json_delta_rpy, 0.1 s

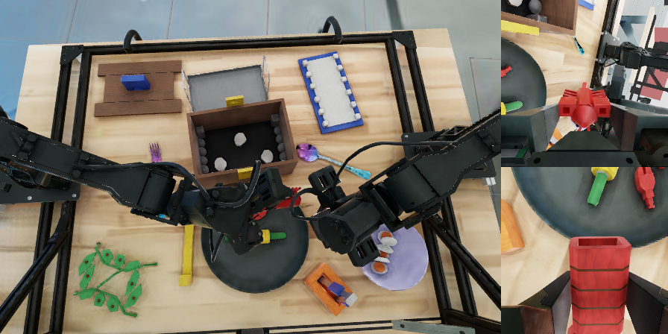R -145 -163 115, -6 28 -96, 93 35 4, 35. L -107 -59 183, 11 -83 -54, 19 -52 83, 58. Camera -201 -3 748, 27 -1 -96, -5 -100 0

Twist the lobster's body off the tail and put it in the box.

{"right": {"position": {"x": -3.4, "y": 8.6, "z": -0.5}, "rotation": {"roll": -2.3, "pitch": -2.0, "yaw": 11.0}, "grip": 0.00}, "left": {"position": {"x": 21.3, "y": 12.4, "z": 4.2}, "rotation": {"roll": 4.9, "pitch": 5.3, "yaw": 7.0}, "grip": 0.22}}
